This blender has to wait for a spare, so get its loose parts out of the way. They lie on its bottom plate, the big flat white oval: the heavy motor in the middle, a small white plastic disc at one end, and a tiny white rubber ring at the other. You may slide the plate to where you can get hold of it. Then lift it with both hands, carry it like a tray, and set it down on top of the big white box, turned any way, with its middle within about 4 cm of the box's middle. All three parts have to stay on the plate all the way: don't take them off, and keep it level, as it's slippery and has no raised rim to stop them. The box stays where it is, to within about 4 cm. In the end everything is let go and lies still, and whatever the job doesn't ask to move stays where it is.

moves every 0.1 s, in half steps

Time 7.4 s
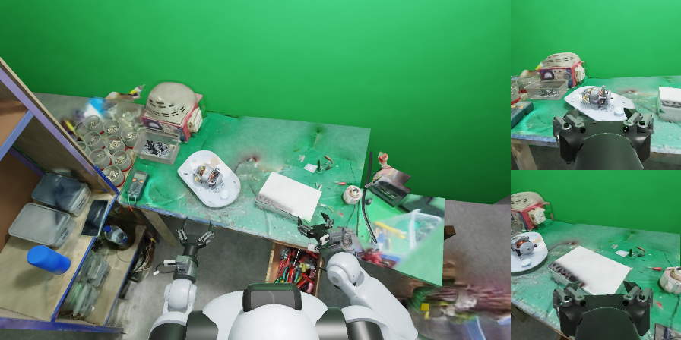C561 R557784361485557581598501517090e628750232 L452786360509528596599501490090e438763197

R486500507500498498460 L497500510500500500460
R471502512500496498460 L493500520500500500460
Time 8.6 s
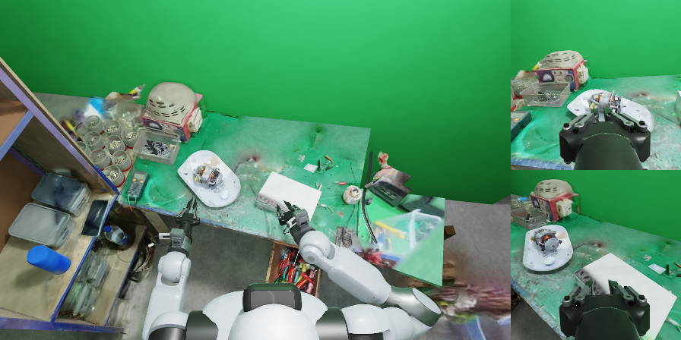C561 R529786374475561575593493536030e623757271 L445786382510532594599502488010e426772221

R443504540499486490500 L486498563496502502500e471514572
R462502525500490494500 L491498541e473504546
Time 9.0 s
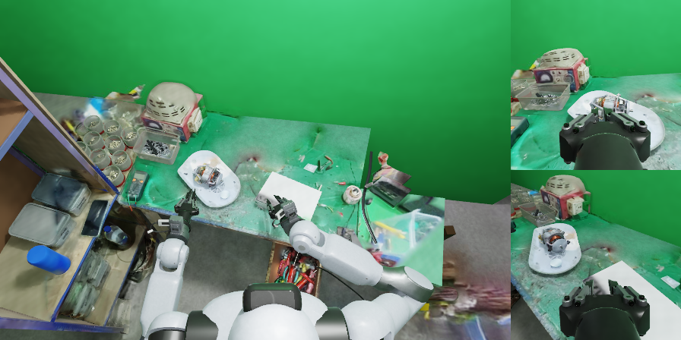C561 R519787381472563573589489544030e621752287 L444787391511535593599503487010e422775233

R443506544499484490500 L489498571494502502500
R468504528500490494500 L491500545
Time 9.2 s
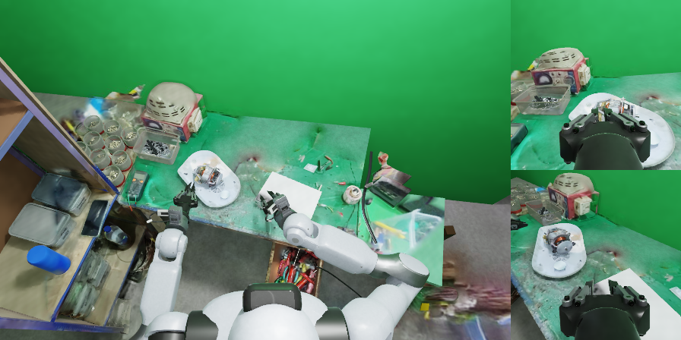C561 R514787385470564571586487549030e619749295 L442786398511537592599504487010e420776240

R470506530498490494500e490462557 L497504544496500500500e474494554
R459510539497484490500e483444577 L498510560492502503500e467490576
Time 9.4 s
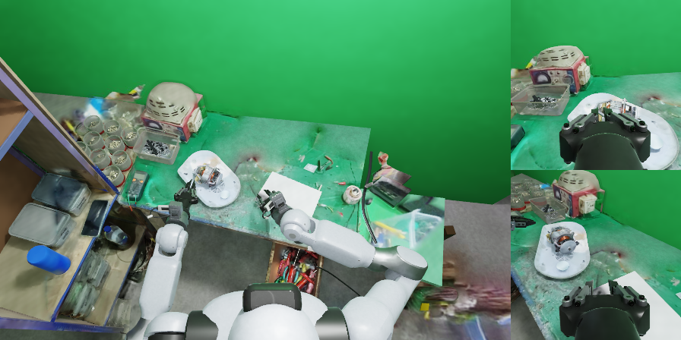C561 R510788387468565568584486553030e617745301 L442787402511539592599503487010e418775246

R453502553499482488500 L493502575490502505500
R472506532499490492500 L497502546494500502500
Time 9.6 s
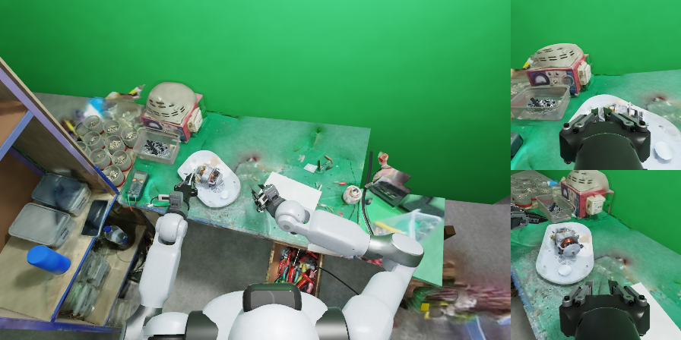C561 R505788392466567566580483558030e615740308 L441788409511542590599504486010e417775254

R478506532500488494500 L499502548494502502500
R468514538497482490500e480442557 L502514562490502503500e475480578
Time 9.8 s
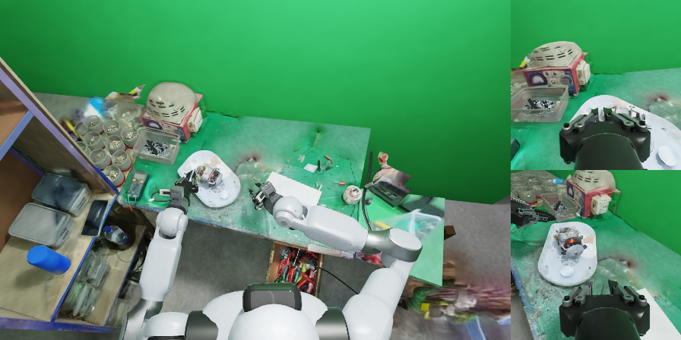C561 R502789394464568564576482563030e613737313 L442789414511544589599504485010e416774260

R468508554499482488500e469430568 L497506576490502503500e472472592
R480506535499490492500 L497506546492502503500
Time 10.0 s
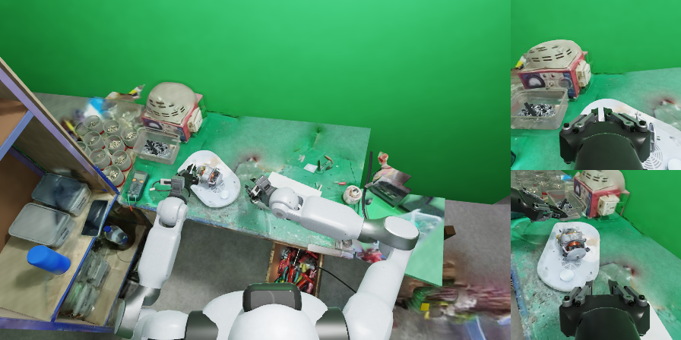C561 R498790399462570561571480567030e610730319 L442789420511547587599505485010e413771268

R488508535499490492500 L499510546490500503500
R479516540497482490500e471442544 L504518560486502503500
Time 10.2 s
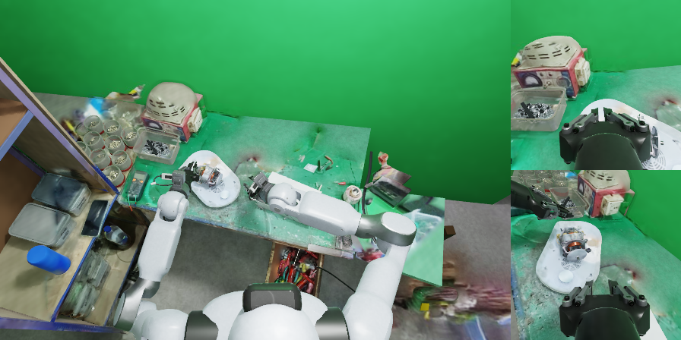C561 R495791401460571558567479571030e607727322 L443791425512551585599504484010e412768274

R478512554499480488500e461428553 L501512572486502505500
R495506538501488490500 L495508544492500505500
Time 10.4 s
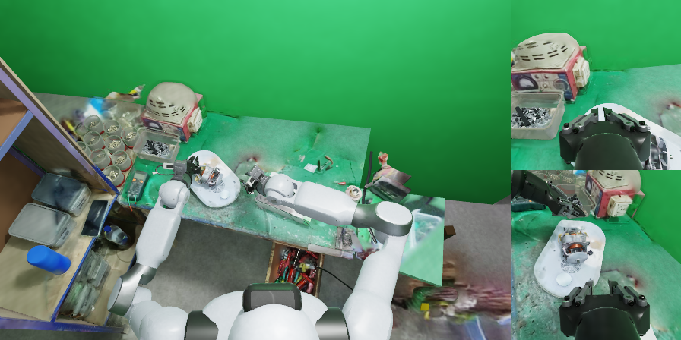C561 R493792406459573555561477576030e604720327 L443792432512554583598505483010e408763283

R498512534499488490500 L499514542490502507500
R489522539497480488500e458442537 L504524556484502505500e482434583
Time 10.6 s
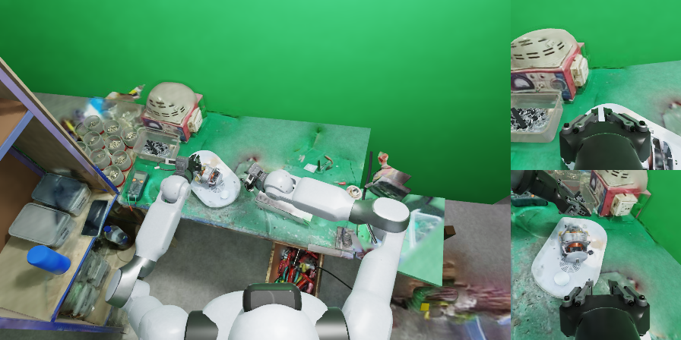C561 R491794408458575551555476580030e601717329 L444794436512559580598505482010e407758289

R491518549499482488500e451432539 L498514566484502505500
R501520552501480486500 L496520564484502507500
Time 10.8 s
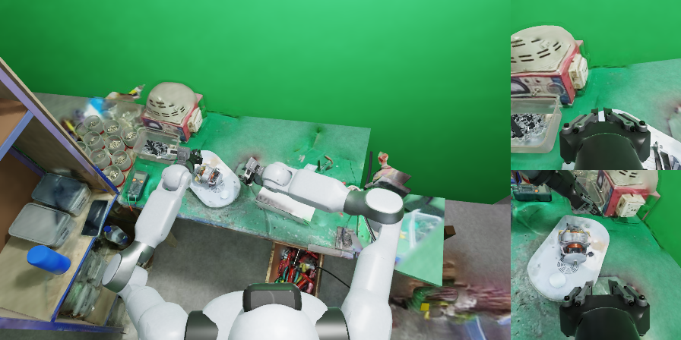C561 R490796413457577548548474584030e596710333 L444796442512563577598505481010e406751299

R503528548499478484500 L502532560480502507500
R505524542499482486500e447460524 L505528550482502507500e517428581
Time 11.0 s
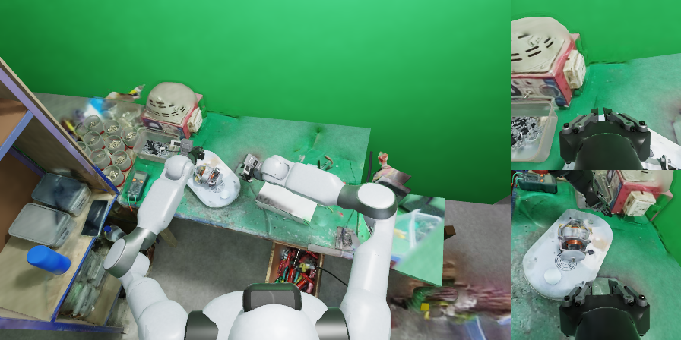C561 R489799417457579543539473588030e590707336 L446799448512568572598505479010e408744307

R506522536499484490500e451464519 L497522540484500507500
R510522529499486490500 L494522532486500505500
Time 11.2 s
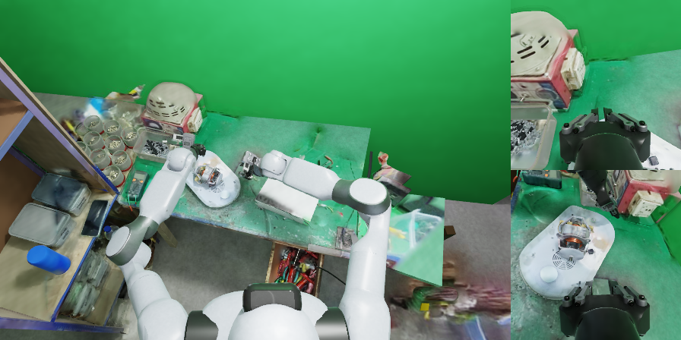C561 R489801419457581540533473590030e586703338 L446802452511572568597506479010e411739314

R512522527499490490500 L498520526488502505500
R507516520500490494500 L495518520490500505500
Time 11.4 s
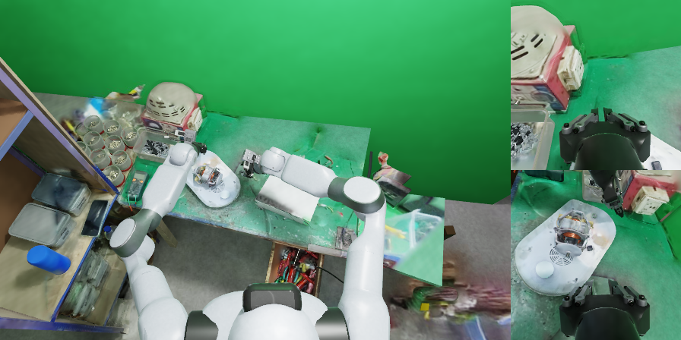C561 R489803421457582538528472592030e582703339 L446804454510575565597506478010e414735318

R505512518500492494500 L497514516492500503500
R507510514500494496500 L497510512494500502500
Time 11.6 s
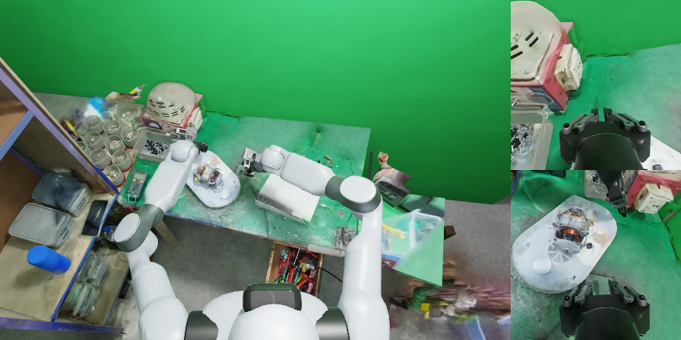C561 R490804423458583536525472593030e580703339 L447805455510577563597506477010e416733321

R503508510500494496500 L495508510494500502500e516470523
R507512510500494496500 L499510508492500501500e518468525
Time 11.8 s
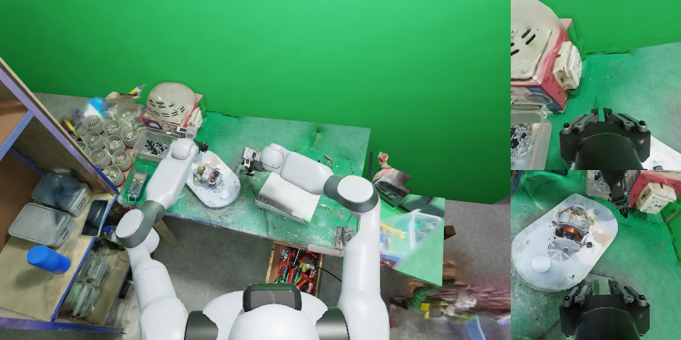C561 R490805423458584535522472593030e579703340 L447806456510578561597505477010e418730323

R503512510500494496500 L495508510494500504500
R507514510500494496500 L497508510494500502500
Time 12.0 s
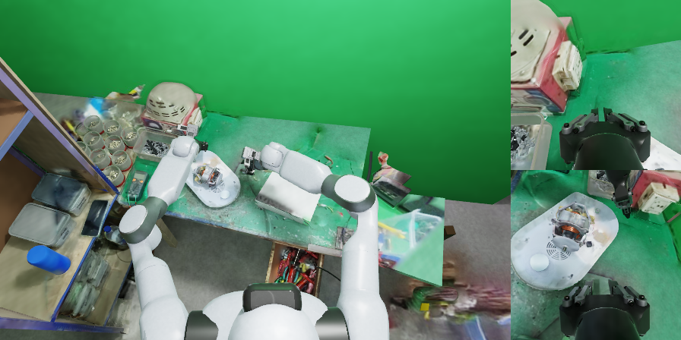C561 R490806424458584534520472594030e577703340 L447807457510580560597506476010e420728325

R504510504 L498506506
R504506502 L494500504
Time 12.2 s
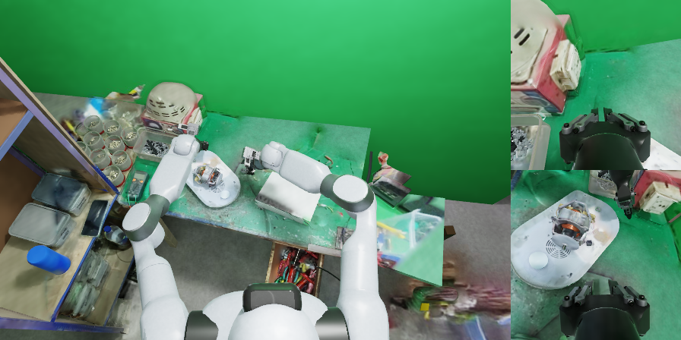C561 R490806425458584534519472594030e576703340 L447808457510580559597505476010e422727326

L494500502e498486504
Le498488504
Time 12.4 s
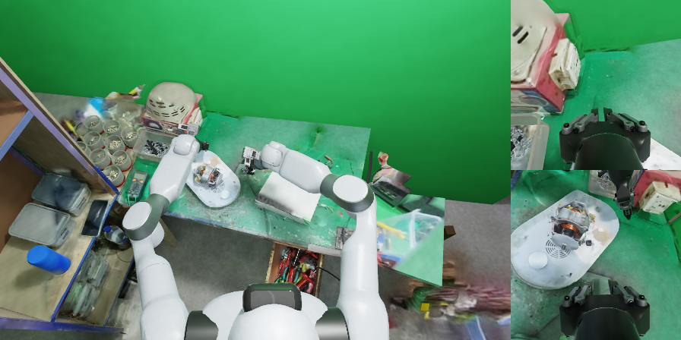C561 R491806425458584534519472594030e576703340 L448808457510580558597505476010e422727327

L492496503
L494496500
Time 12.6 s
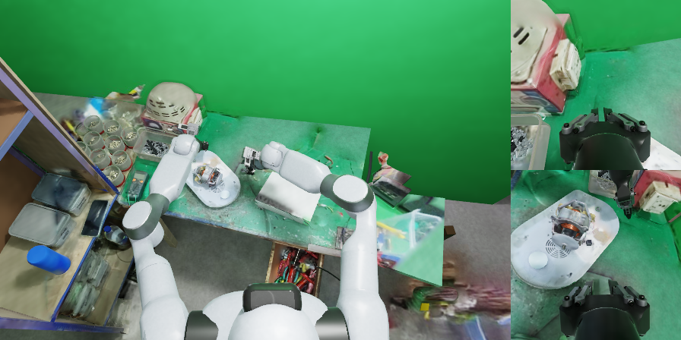C561 R491807425458584534519472594030e576703340 L447808457510580559597505476010e422726327

L496498500
hold
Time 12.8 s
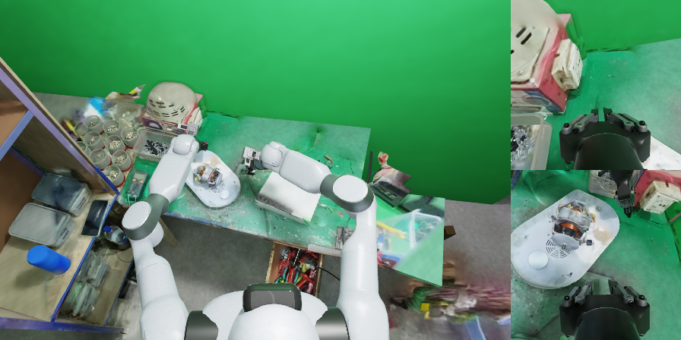C561 R491807425458584534519472594030e576704340 L446808457510580559597506476010e422726327

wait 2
R500508500 L502506502
R502516500 L504514502
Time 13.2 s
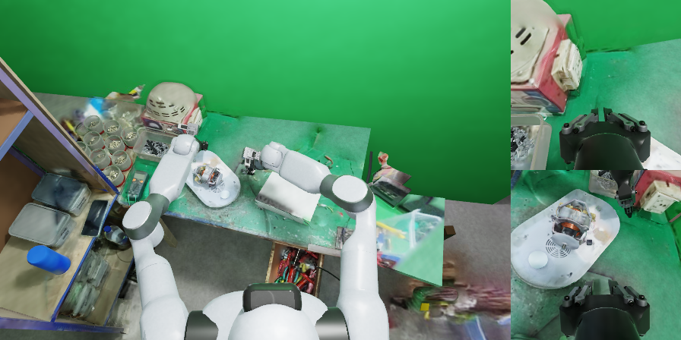C561 R490808425458584534518472594030e576704340 L447808458510580559597506476010e422726327

R500528498 L502528498
R498534498 L498540494
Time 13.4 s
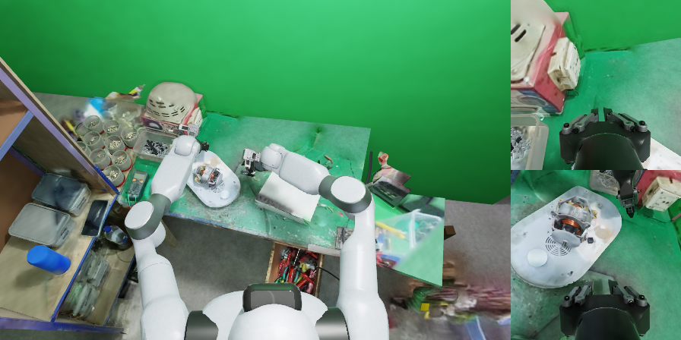C561 R490811424458584534518472594030e575706340 L447811458510580559597505476010e423727327

R491536493 L497542490
R489534491 L499540488e502502500
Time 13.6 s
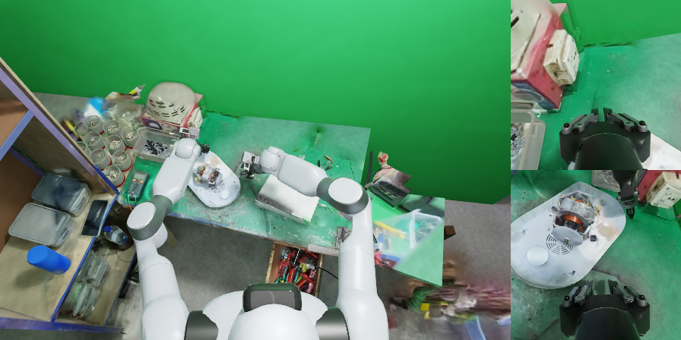C561 R489814424458585534519472594030e574708340 L448815457510580559597505477010e424729327

R487522489 L499528488e496496500
R487512489e502520496 L491514489
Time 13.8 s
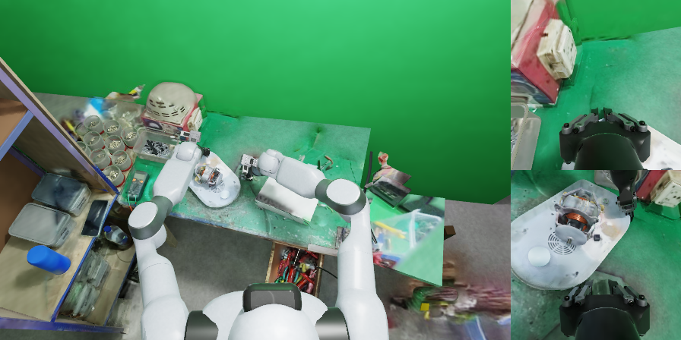C561 R488817423459585534518471594030e573710340 L447818455510581559597506476010e424728327

R491504493e506516498 L493500490500502502500
R491500491 L495500486500504504500
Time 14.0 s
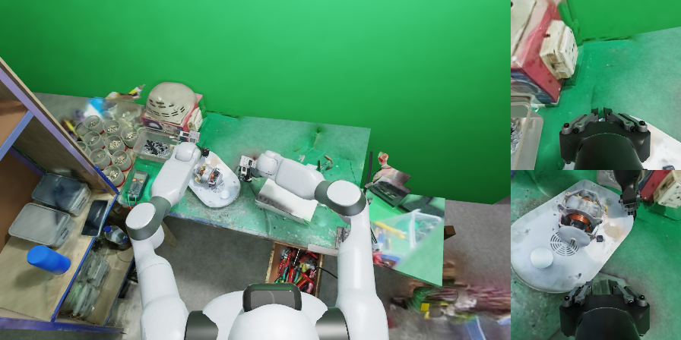C561 R487817421459585533518472594030e574711340 L447817455509580559597506476010e422728326

R495498490 L494502474500508506500
R495498486 L493504462498512506500
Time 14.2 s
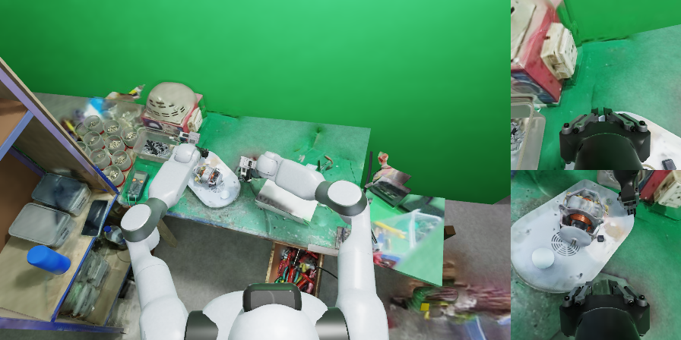C561 R487817421459585534518471594030e574711339 L446816453510580560596508473010e418727325

R495496484 L489510457499514508500e453478483
R497496486 L487514455497514508500e455472485
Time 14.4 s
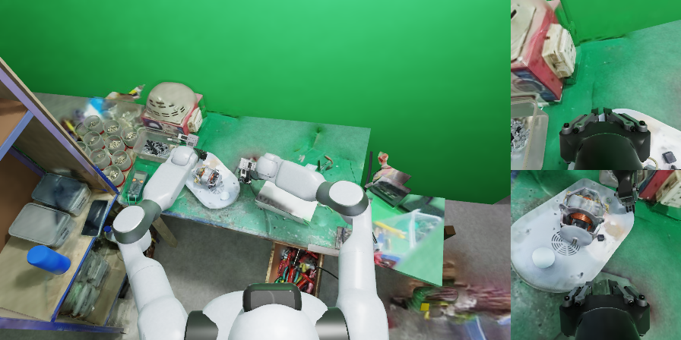C561 R487818419459585534518471594030e575711339 L445815450511579560594511469010e413725323

R497496486 L485516451497516512500
R499496488 L487518449497516510500
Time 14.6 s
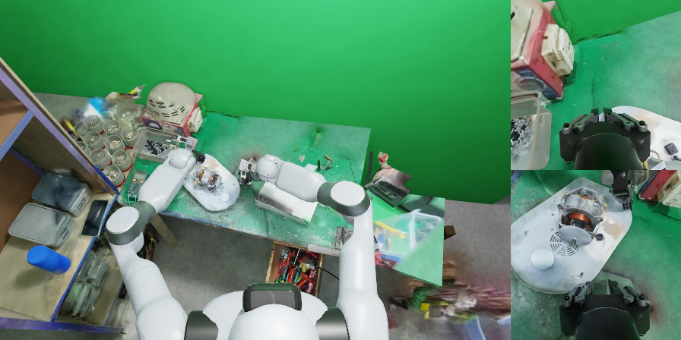C561 R487818417459585534518472594030e576711339 L444815447511579560592514464010e409723321

R499494488 L488520447495516510500
R499494486 L488522447495514510500
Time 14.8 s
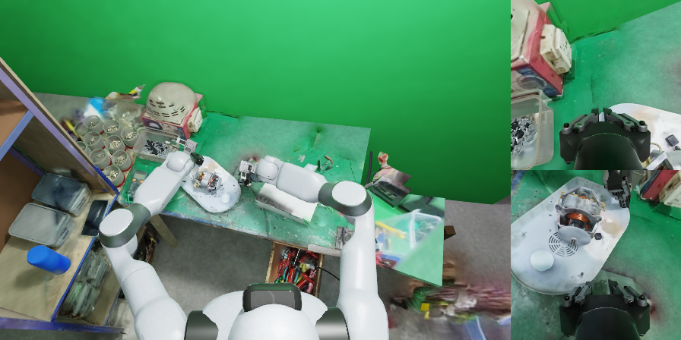C561 R487818416459585534518472594030e577711339 L442814443511579560590518459009e405721319

R499494486 L490522445495514510500e469472484
R499496486 L490524443495516510500e471468486
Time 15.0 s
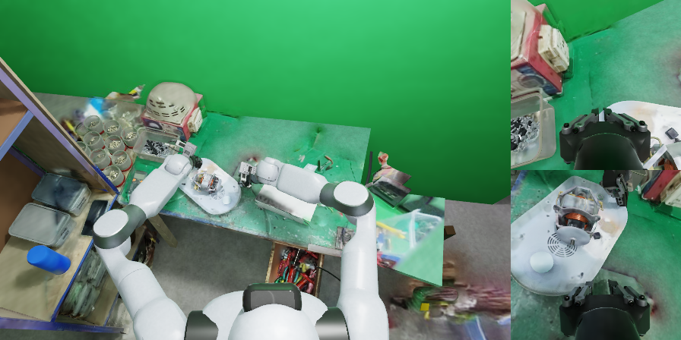C561 R487818415459585534518472594030e579711339 L442814440512579560587520455009e402718317

R499496486 L488526441495516510500
R499494484 L490528441493516511500
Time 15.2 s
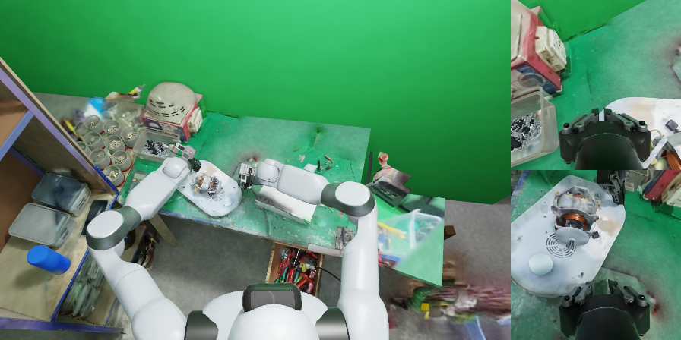C561 R487818413459585534518471594030e580711339 L440813437512580559584524451009e399716316

R497494484 L492528438493516511500
R497494486 L494528440493514509500
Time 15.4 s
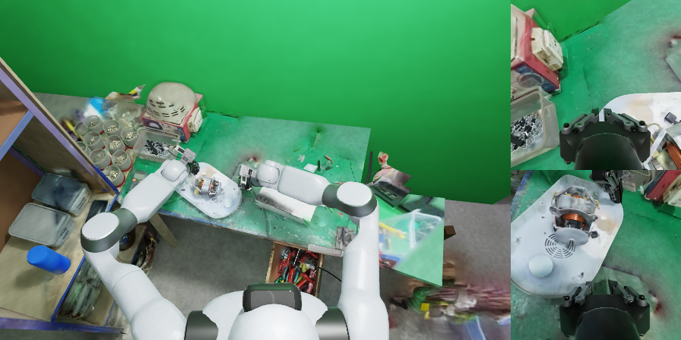C561 R487818412459585534518471594030e581710338 L440813433513580559580527447009e397714314

R497496490 L497530450492508505500
R497496492 L497532456492508505500e492480497
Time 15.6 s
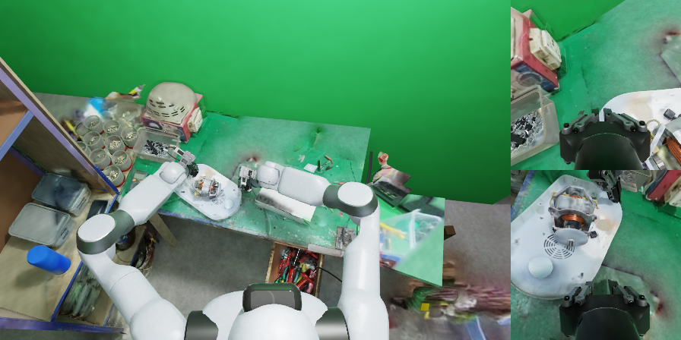C561 R487818411459585534518471594030e581710338 L440813431513580559579527445009e395713313

R497496492 L497532456492508507500e494478498
R499496492 L495532454492508507500
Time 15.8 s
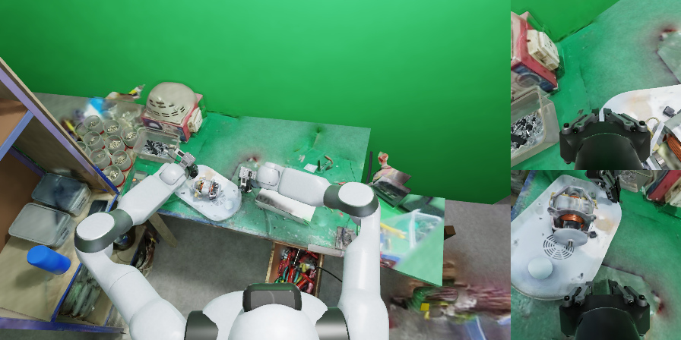C561 R487818410459585534518471594030e582710338 L439813430513580559577529443008e395711313

R499496492 L497532454492506505500
R498494494 L497532458492506505500
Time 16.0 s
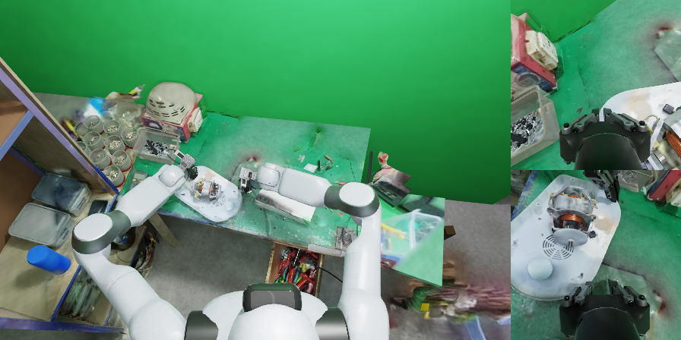C561 R487818409459585534518472594030e582710338 L439813428513580559576530442008e394710312

R498494496 L497534458490506505500
R498494494e498486502 L497534456490506505500e496484500
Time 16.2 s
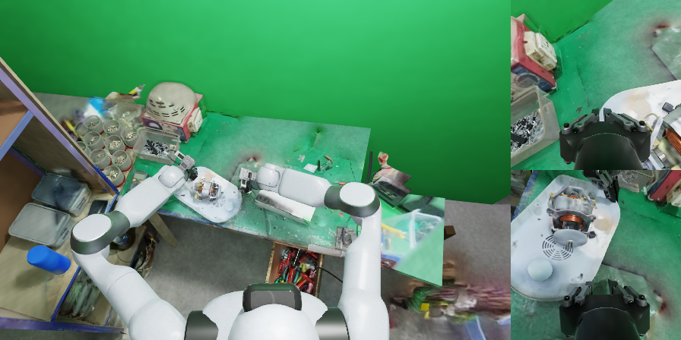C561 R487817408459585533518472594030e582710338 L439813427514580559574531441008e393709312

R500496496e496484502 L497534460492504503500e498484502
L496534466492502503500
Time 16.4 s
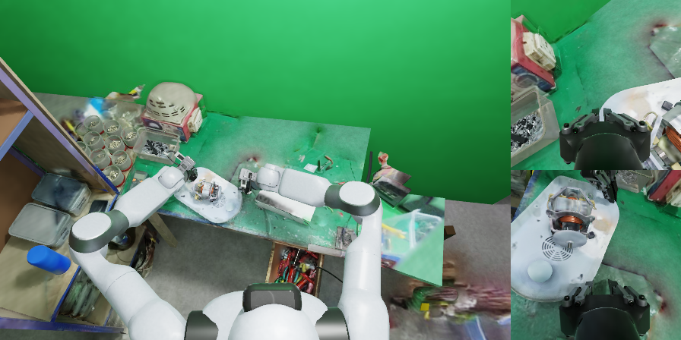C561 R487817408459585534519472594030e582709338 L439813426514580559574531440008e393707312

L496534468490502503500
R498496500 L498534468490502503500
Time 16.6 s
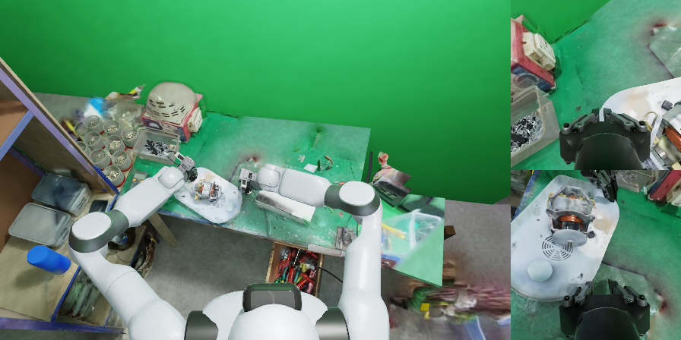C561 R487817408459585534518472594030e582708338 L439813426514580559574531440008e393707312

R498496500 L496534468490502503500
L496534470490500503500
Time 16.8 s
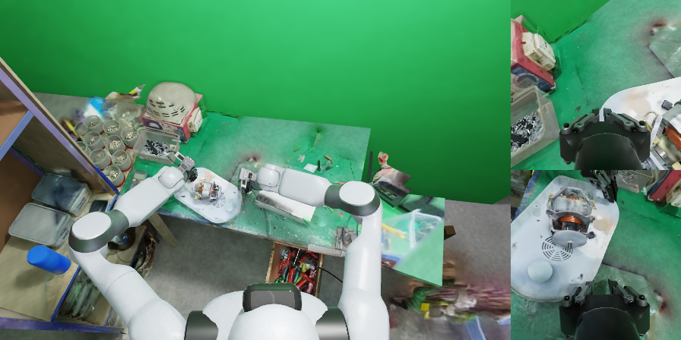C561 R487817408459585534518472594030e582708338 L439813426514580559573531440008e393707312

L496534470492500503500
L498534470492500501500
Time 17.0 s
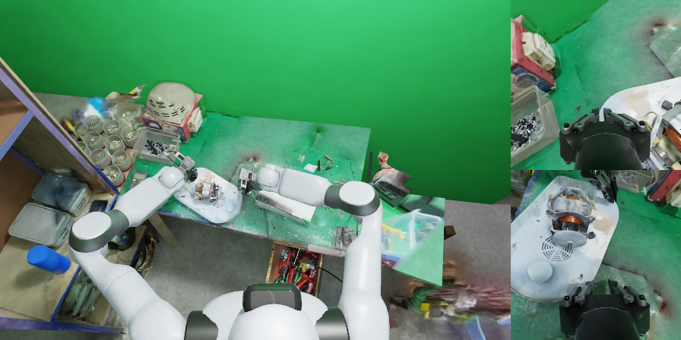C561 R487817408459585534518472594030e582708338 L439813426513580559573532440008e393707312

L498534470490502501500
L498534470490502501500
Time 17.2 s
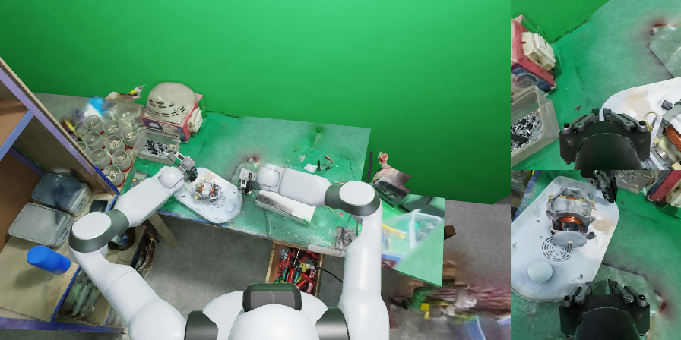C561 R487817408458585534518472594030e582708338 L439813426514580558574531440008e393707312

L496534470492500503500
L496534470492500503500
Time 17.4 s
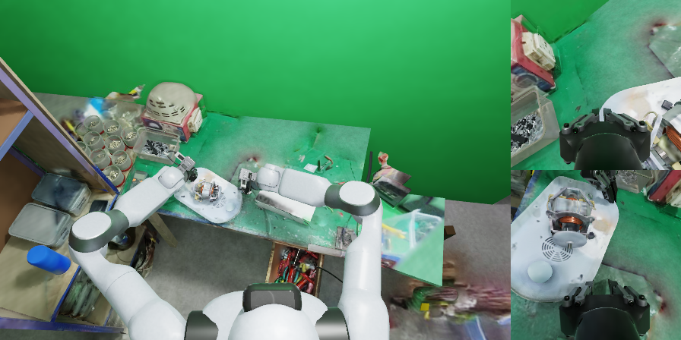C561 R487817408458585534518472594030e582708338 L439813426514580559573532440008e393707312

L498534470492500501500
L498534470490502501500
